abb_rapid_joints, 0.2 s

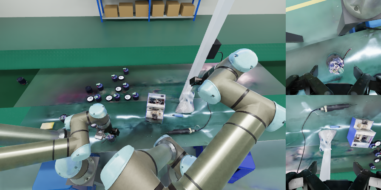R joints 44 -127 111 -96 -70 -41, 378 -366 424, 49 1 -87, -1 100 1, 87. L joints 23 -126 151 -115 -90 -56, 205 167 91, 0 0 -100, 18 98 0, 87. Camera -120 -63 926, 63 2 -77, 4 -100 1
T_ROB_R: MoveAbsJ [44.3,-126.8,111.4,-96.1,-69.5,-41.1], vmax, fine, tool0;
T_ROB_R: g_MoveTo 87.1;
T_ROB_L: MoveAbsJ [23.4,-126.3,150.6,-115.3,-90.2,-55.8], vmax, fine, tool0;
T_ROB_L: g_MoveTo 87.3;

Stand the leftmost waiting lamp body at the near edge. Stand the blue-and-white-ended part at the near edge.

T_ROB_L: MoveAbsJ [29.3,-123.7,149.0,-116.3,-90.3,-49.9], vmax, fine, tool0;
T_ROB_L: g_MoveTo 87.6;
